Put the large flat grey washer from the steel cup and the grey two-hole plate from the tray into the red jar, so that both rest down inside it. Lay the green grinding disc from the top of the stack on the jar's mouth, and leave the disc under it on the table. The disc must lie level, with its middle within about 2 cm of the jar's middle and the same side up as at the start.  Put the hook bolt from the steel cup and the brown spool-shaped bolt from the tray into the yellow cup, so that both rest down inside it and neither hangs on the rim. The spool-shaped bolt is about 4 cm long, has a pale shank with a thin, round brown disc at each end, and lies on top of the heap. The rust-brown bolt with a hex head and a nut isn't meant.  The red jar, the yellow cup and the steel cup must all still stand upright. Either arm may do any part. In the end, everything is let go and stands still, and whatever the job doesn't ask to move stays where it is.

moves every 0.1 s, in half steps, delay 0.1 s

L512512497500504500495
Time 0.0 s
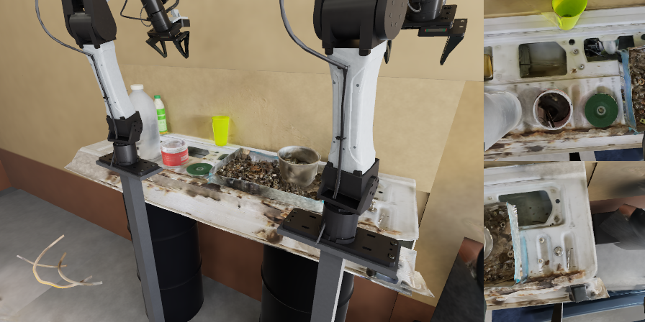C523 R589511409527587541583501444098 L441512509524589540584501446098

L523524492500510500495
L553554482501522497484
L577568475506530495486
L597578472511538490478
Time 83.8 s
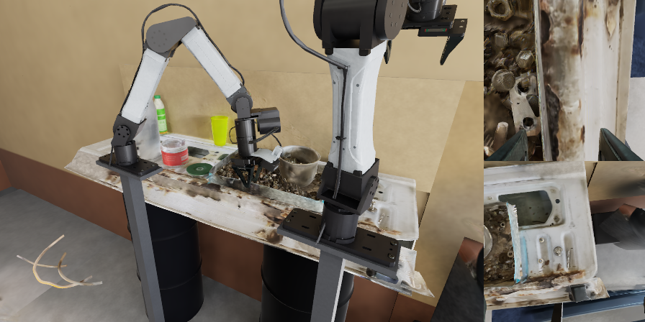C523 R589511409527587541583501444098 L505601440512599493447500415044

L487534501504498509500
L486532502504498509500
L486530502504498509500
L486528502504498509500
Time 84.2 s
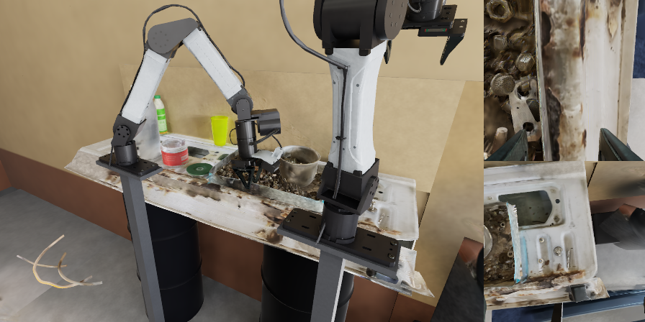C523 R589511409527587541583501444098 L506602440512599493447500415044

L486528502504498509500
L484528503504498509500
L486524502504498509500
L490514502503500505500
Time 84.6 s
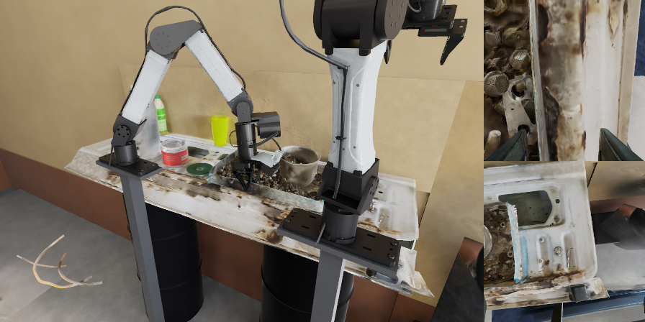C523 R589511409527587541583501444098 L505604441510599493447500415044

L496504502
hold
hold
L498502501
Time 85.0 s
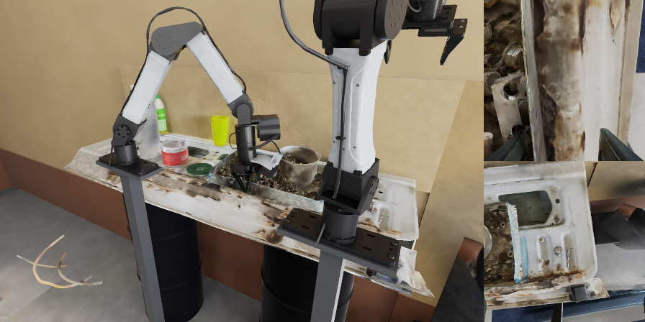C523 R589511409527587541583501444098 L504606441509599494448500415044

L500502500
L502504499
L505508497
L509508496
L513508494
L516508492
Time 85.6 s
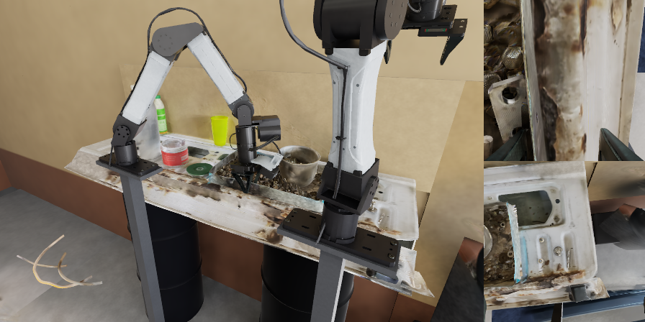C523 R589511409527587541583501444098 L504606441508600495448500415044

L519510493
L523510492
L526512490
L531512490
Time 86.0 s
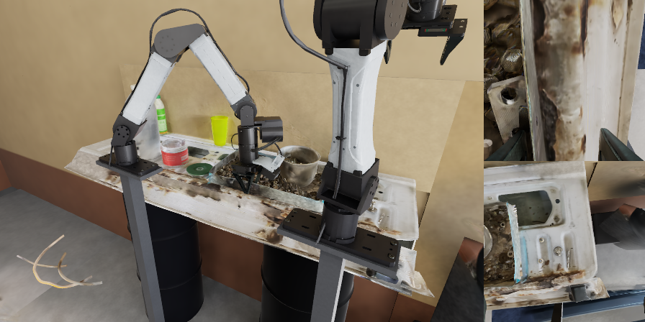C523 R589511409527587541583501444098 L504606441506600496448499415044

L534514488497500493500
L539514488496502491500
L541512488496502491500
L543512488496502491500
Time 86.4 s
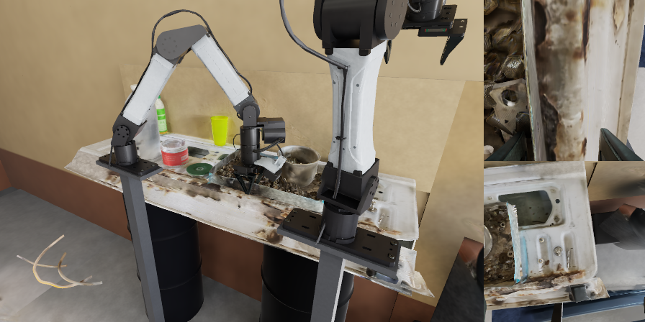C523 R589511409527587541583501444098 L505607440504600497448499414044

L543512488495502489500
L544514490495502489500
L544514490497500488500
L545514492497500488500
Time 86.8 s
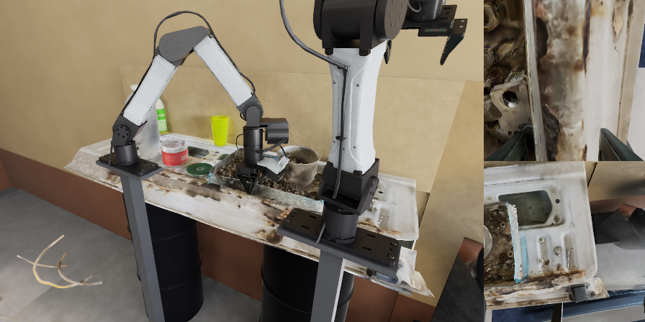C523 R589511409527587541583501444098 L507607439503600497448499415044

L541514494497500488500
L536514496497500488500
L533516495498500490500
L531514496498500490500
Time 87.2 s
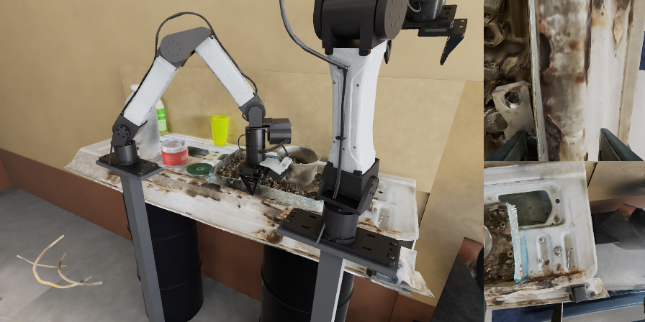C523 R589511409527587541583501444098 L509607439504600497448499415044

L530514497496500491500
L525516497496500491500
L521514497497502493500
L520514495497502493500
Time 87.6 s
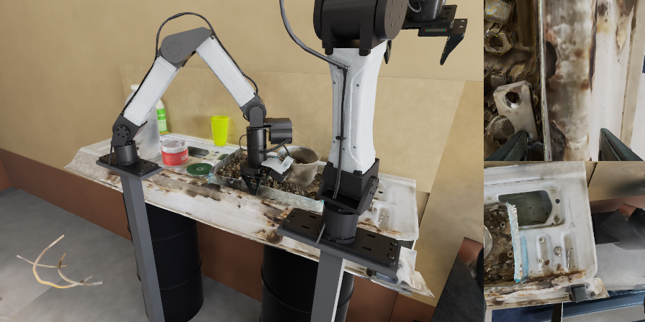C523 R589511409527587541583501444098 L510607439505600497448500415044

L518514496497502493500
L516514497496502495500
L514514496496502495500
L511514495
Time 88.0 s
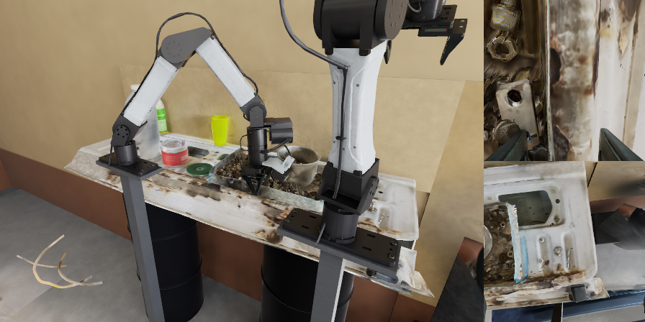C523 R589511409527587541583501444098 L512607439507600497448501415044

L508514494
L502514495
L498506496
L497506495
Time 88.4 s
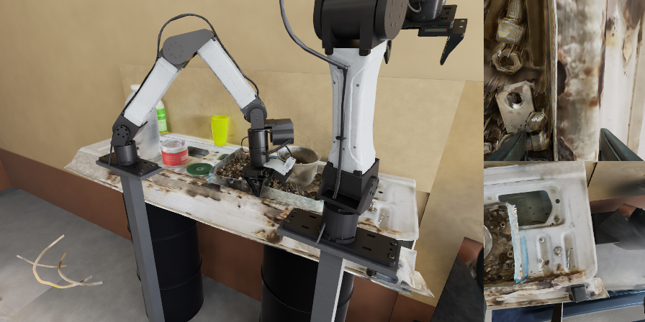C523 R589511409527587541583501444098 L513608439509600496448501415044

L497506495
L497506495
L497506495
L497506495
L497506495
L497506495
L497506495
L497506495
L500506496
L502506495
L505508497
L508508498
L507508501
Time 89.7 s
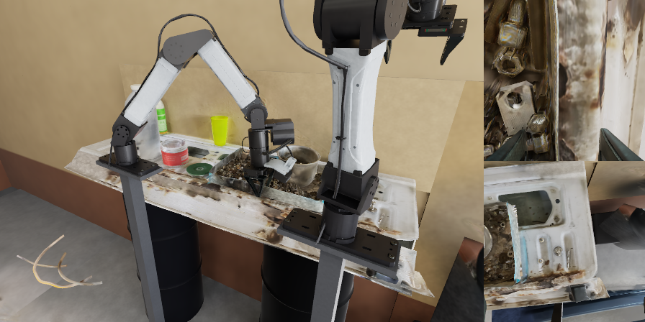C523 R589511409527587541583501444098 L514608438509600496447502415044

L504508505
L501508506
L499508507
L496508506
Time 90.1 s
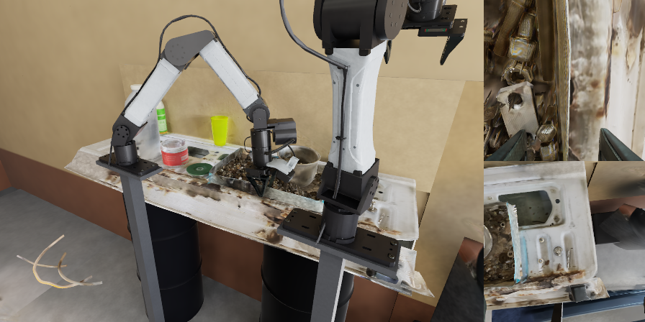C523 R589511409527587541583501444098 L516608439510599495447501415044

L494510507
L494508507
L494508507
L494508505
L494510505
L492508506
L492508506
L492510506
L492510506
L492508506
L492508506
L494510505
L492510506
L492508506
L492508506
L492508506
L492508506
L492508506500498504507
L492510506500498504507
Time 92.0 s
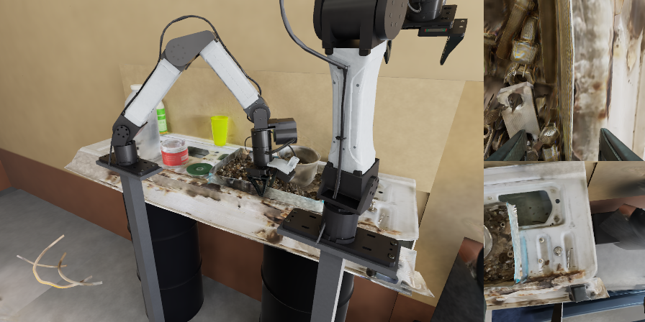C523 R589511409527587541583501444098 L516608439510599495447501415046

L493510508
L493510508
L493510508
L491510509
L493510508
L493510508
L493510508
L491510509
L493508508
L493510508
L493510508
L493510508
L491510509
L493510508
L491510509
L493508508
L491510509
L491510509
L493508508
L493510508
L491510509
L491510509
L499498503501498502500
L505488497499500498500
L505488497
L504488498
L504488500
L504488500
L504488500
L504488498
L504488498
L504488498
L504490500
L504490500
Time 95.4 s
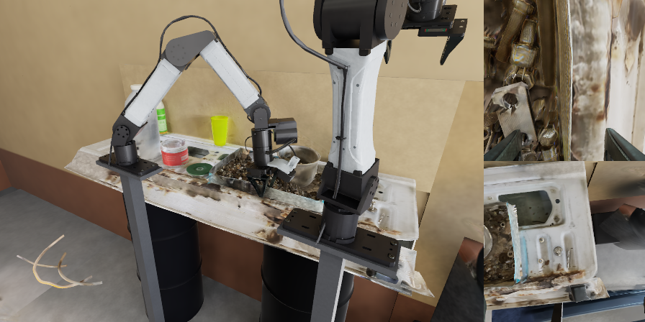C523 R589511409527587541583501444098 L516608438510599494447500415051

L503490501
L503492501
L501492502
L503492501
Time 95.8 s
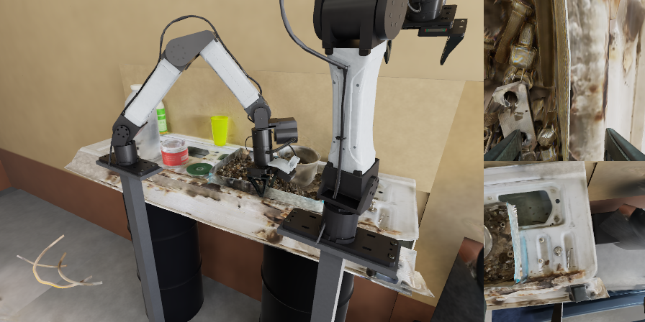C523 R589511409527587541583501444098 L516607438510599493446500416051

L503494501
L504494500
L504494500
L504494500
L504494503
L504494503
L503494501
L503494501
L503490501
L500488500498500496500
L497484499497498495500
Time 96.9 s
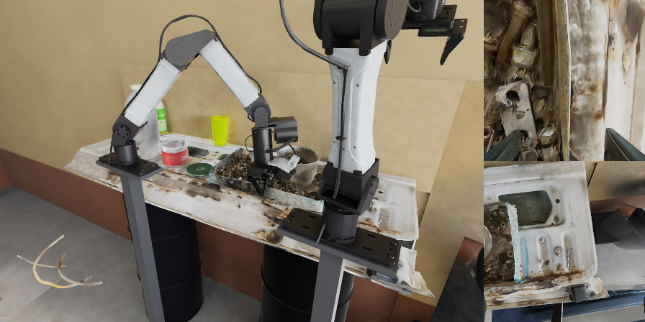C523 R589511409527587541583501444098 L517606438510599493446500416051

L494482496495498494500
L488484497491498491500
L488486497488498488500
L490488498486498484500
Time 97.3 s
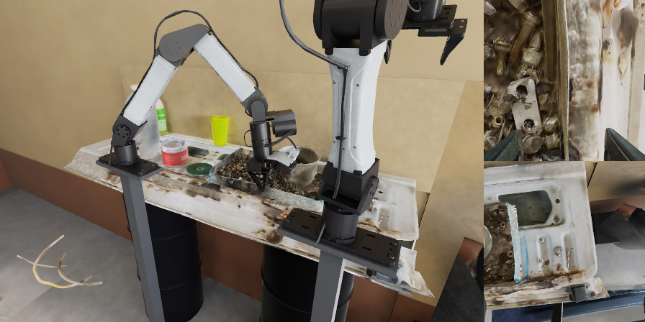C523 R589511409527587541583501444098 L517602438515599492447501415051

L497486499484498481500
L502486499485500478500
L504488498485502478500
L505494496488502484500
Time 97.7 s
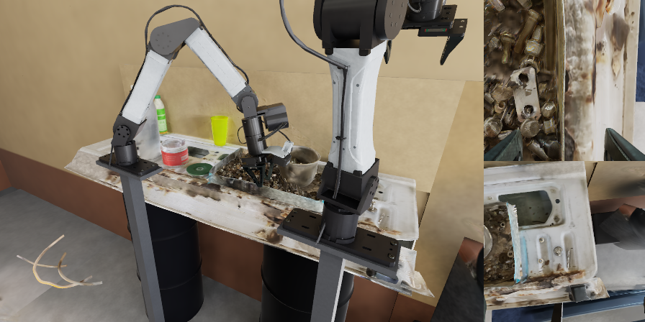C523 R589511409527587541583501444098 L515599438523596487448501414051

L506500495490502489500
L504506494495502494500
L500508496
L496510497
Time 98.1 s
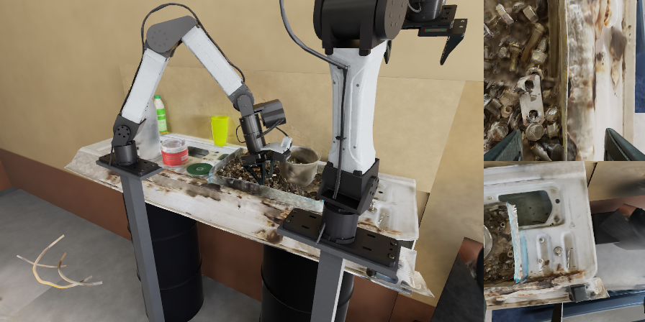C523 R589511409527587541583501444098 L516597438528595484448501414051

L496510497
L496508497
L497506499
L498504501
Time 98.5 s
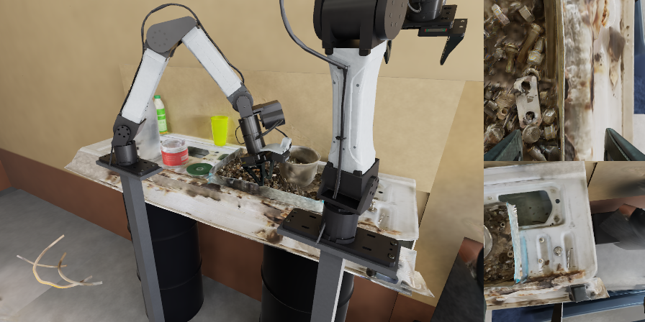C523 R589511409527587541583501444098 L516598438528594483448500415051

hold
L502502504497500499495
L503502505496500497495
L507504510492500493486
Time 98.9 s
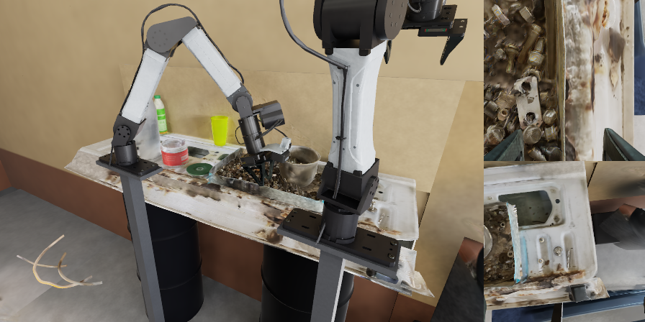C523 R589511409527587541583501444098 L516598438529594482448500415048

L509506514490500489486
L514504516487502486487
L518502514486502484494
L520500510486502484500
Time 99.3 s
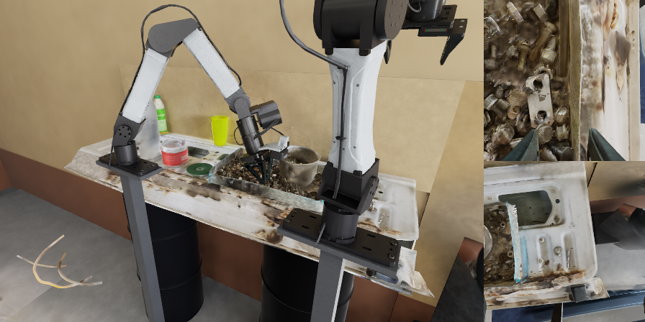C523 R589511409527587541583501444098 L517599441534591478449498414030

L519504509486502484500
L515506504490504489500
L512508501491504491500
L505512496494504496500
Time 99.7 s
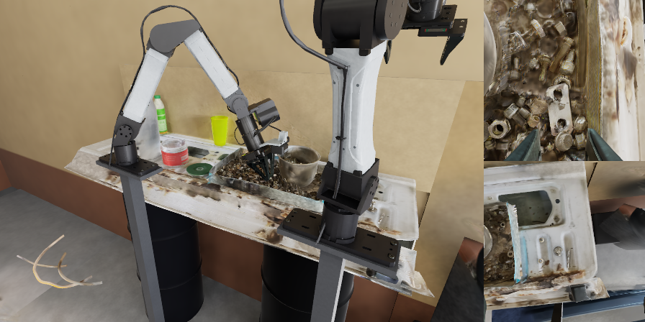C523 R589511409527587541583501444098 L519597444541587473449498414029

L499514494
L495518494
L494518496
L494518496
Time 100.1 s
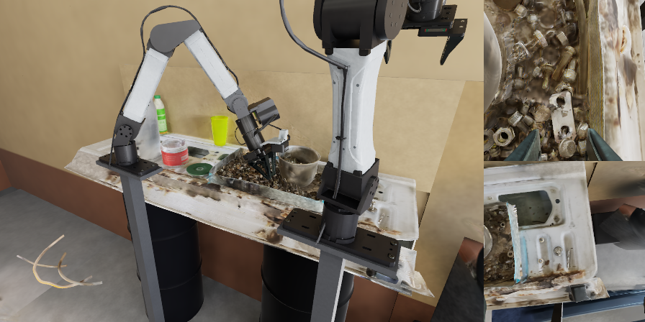C523 R589511409527587541583501444098 L521596443543585471448498415029

L494518496
L495516498
L497510499
hold
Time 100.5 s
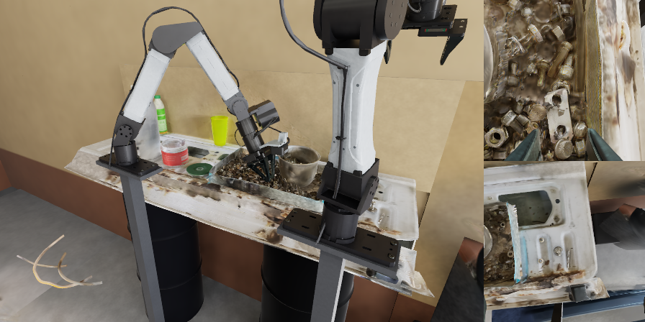C523 R589511409527587541583501444098 L520599443542586470447496415029

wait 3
L502502499
L502506499503502501500
L504512500505504502500
L509516500507506501500
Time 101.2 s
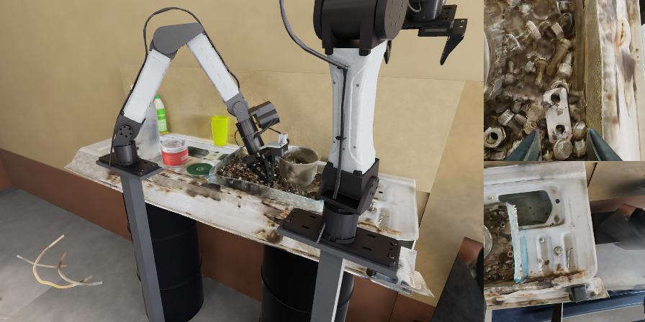C523 R589511409527587541583501444098 L520600443541586470447496415029

L512516501509506500500
L515512504509506500500
L518510505510504498500
L518510505507502497500
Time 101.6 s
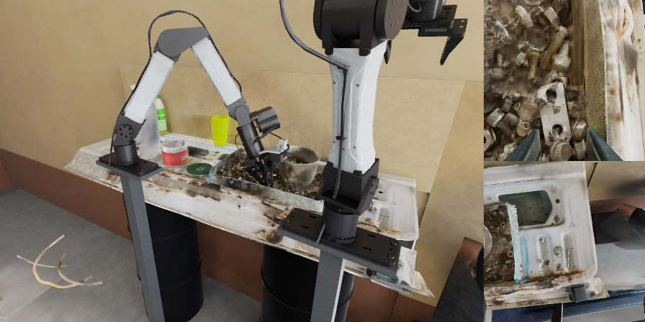C523 R589511409527587541583501444098 L519603443538587470445495416029

L515512504507500497500
L515512504507500497500
L515506504507500497500
L513504505507500497500
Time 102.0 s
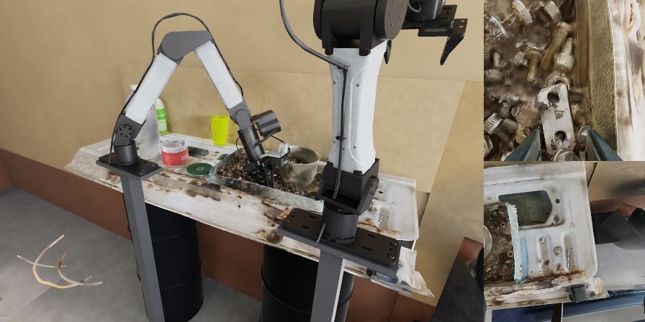C523 R589511409527587541583501444098 L520606443538588470445496417029

L513498505505500497500
L512498503505500497500
L512496503505500497500
L512496503505500497500
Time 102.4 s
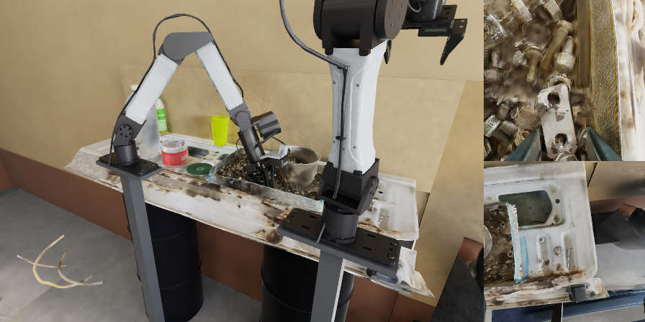C523 R589511409527587541583501444098 L520607443538588471444496417029

L512494503505500497500
L512494503505500497500
L511496504
L506498504
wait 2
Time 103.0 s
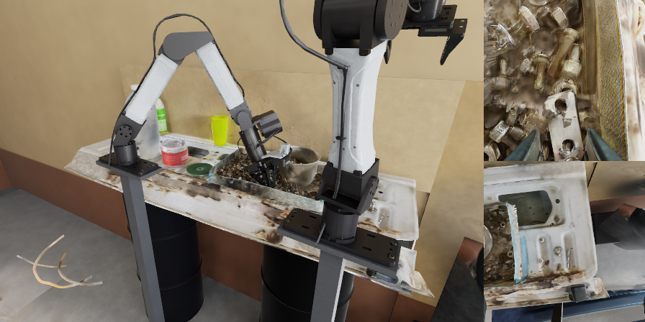C523 R589511409527587541583501444098 L521607443539588472444498417029

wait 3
L501500497
L500502496
L502506495
L502510495
